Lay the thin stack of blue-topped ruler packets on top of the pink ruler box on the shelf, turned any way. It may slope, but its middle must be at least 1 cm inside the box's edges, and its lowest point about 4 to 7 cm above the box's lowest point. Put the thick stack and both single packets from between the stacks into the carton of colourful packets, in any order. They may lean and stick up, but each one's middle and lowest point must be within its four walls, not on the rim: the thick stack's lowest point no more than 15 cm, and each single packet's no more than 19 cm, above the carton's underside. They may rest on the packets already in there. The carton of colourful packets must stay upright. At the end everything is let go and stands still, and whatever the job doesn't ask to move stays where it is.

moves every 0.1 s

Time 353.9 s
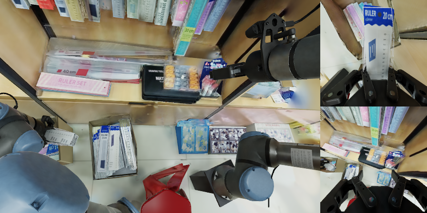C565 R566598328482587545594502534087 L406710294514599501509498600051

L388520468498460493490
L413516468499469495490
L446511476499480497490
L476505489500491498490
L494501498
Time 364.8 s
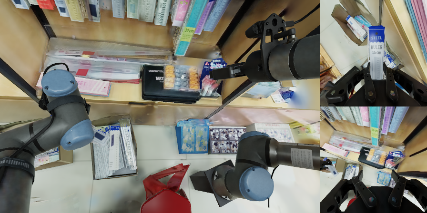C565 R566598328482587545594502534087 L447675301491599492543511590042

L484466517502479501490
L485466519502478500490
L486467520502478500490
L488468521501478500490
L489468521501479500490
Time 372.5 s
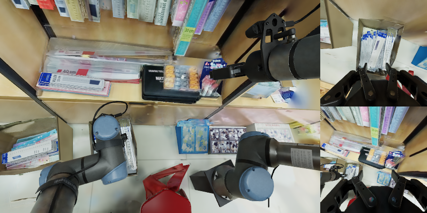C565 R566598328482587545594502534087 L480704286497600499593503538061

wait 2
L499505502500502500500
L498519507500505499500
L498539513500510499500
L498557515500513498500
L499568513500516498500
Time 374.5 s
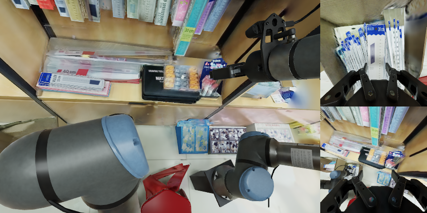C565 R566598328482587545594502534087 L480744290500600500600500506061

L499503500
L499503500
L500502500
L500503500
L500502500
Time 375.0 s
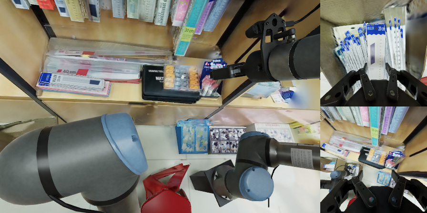C565 R566598328482587545594502534087 L480745290500600500600500506061

L500503500
L499503500
L499503500
L500503500
L500500500
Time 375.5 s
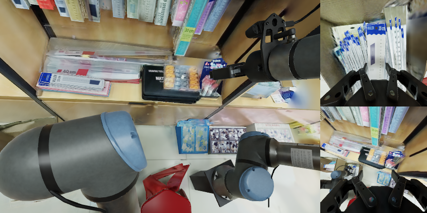C565 R566598328482587545594502534087 L480746291500600500600500506061

hold
hold
L500498499
L500497499
L500497499
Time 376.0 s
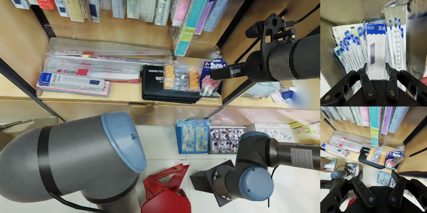C565 R566598328482587545594502534087 L480745290500600500600500506061

L500498500
L500499500500500500468
L500499500500500500468
L500499500500500500468
L500499500500500500477
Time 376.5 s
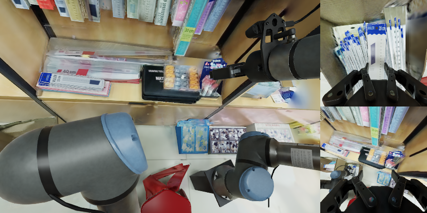C565 R566598328482587545594502534087 L480745290500600500600500506051

L500500500500500500477
L500500500500500500477
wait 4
L500492500
L500484500
L496463499
L492449498
L481440496501493500490
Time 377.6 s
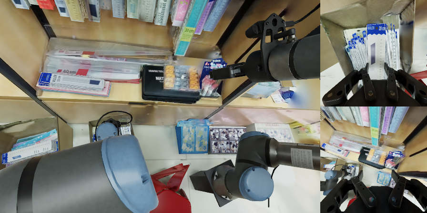C565 R566598328482587545594502534087 L478731290500600500600500507051

L474443494500485500490
L465449491500479500490
L462452490500479500490
L455457489501480500490
L453459488500480500490
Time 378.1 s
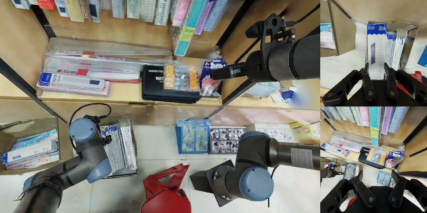C565 R566598328482587545594502534087 L462709285500600500593500536051

L468475493500487500490
L486489498500494500490
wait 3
L495500502500498500490
L481501508500490499490
L459502515499479498490
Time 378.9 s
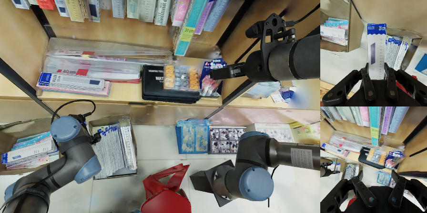C565 R566598328482587545594502534087 L452705286500600500587500550051

L437505520499467496490
L419508520498459495490
L404511516498453494490
L393514508497450493490
L388517497498449493490
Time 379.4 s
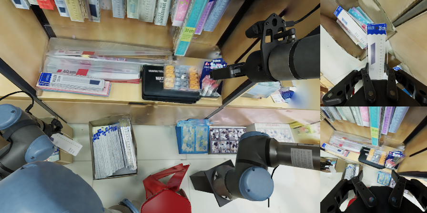C565 R566598328482587545594502534087 L412709292509600500537497593051

L390519487498450493490
L399519479498454494490
L413518476497461494490
L434515477498470495490
L459510484499481497490
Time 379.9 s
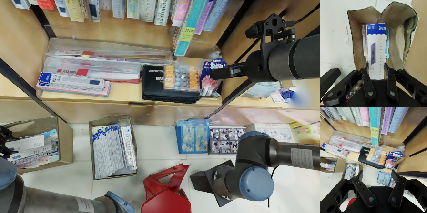C565 R566598328482587545594502534087 L373717284517598505475500597051

L482505492500491499490
L495501498
hold
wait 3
L498518500
L497556501
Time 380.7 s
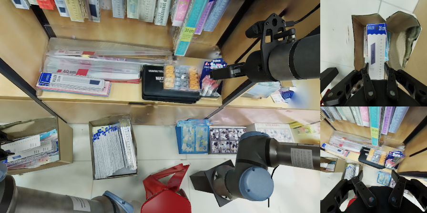C565 R566598328482587545594502534087 L369721283517598506470500596051

L499592500
L503587499
L504548499
L501513500
hold
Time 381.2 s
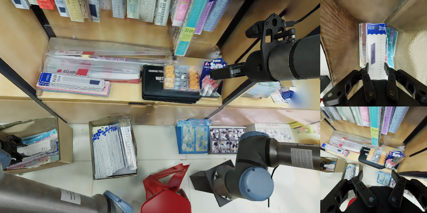C565 R566598328482587545594502534087 L370746282517598505470500596051

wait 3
L500501500
L500502500
L500503500
L500503500
L501503500499501500490
L500503500
L500503500
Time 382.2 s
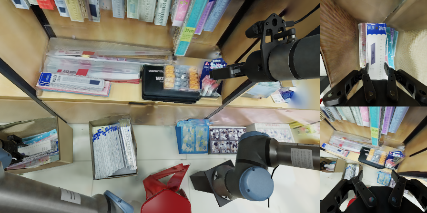C565 R566598328482587545594502534087 L370747283517598505471500596051

L500503499
L501503499
L500504499
L501504499
L500503499
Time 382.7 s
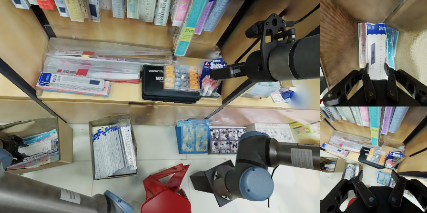C565 R566598328482587545594502534087 L370748283517598505471500596051

L500500500
hold
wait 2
L500500500500500500515
L500500500500500500515
L500499500500500500515
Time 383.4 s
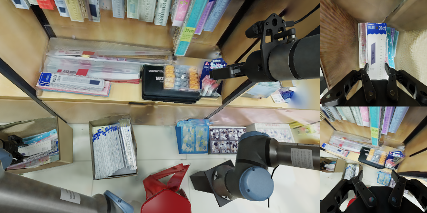C565 R566598328482587545594502534087 L370748283517598505471501596061

L500499500500500500510
L501476500
L501455500
L504437501500500500522
L507439501500500500522
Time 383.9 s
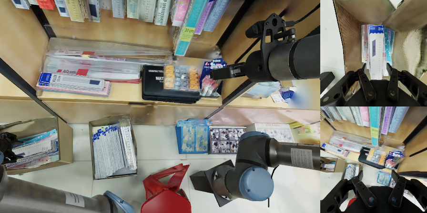C565 R566598328482587545594502534087 L371733283517598504471501596072

L515440501500500500522
L519442501500500501510
L515463501
L506484501
hold
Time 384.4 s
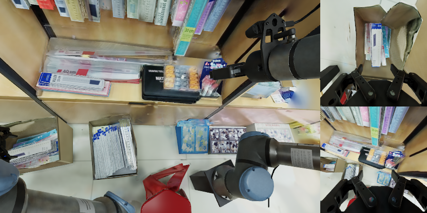C565 R566598328482587545594502534087 L376715283516599504471500596088

hold
hold
hold
hold
hold
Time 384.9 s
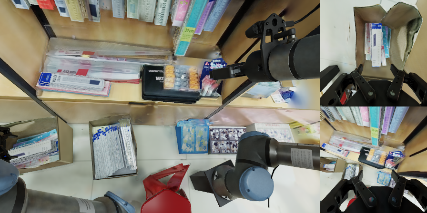C565 R566598328482587545594502534087 L376715283516599504471501596088

hold
hold
hold
hold
hold
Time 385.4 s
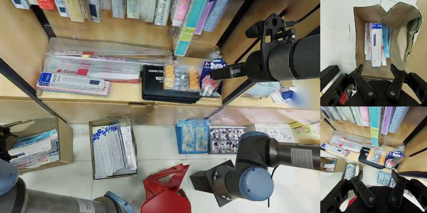C565 R566598328482587545594502534087 L376715283516599504471501596088

done
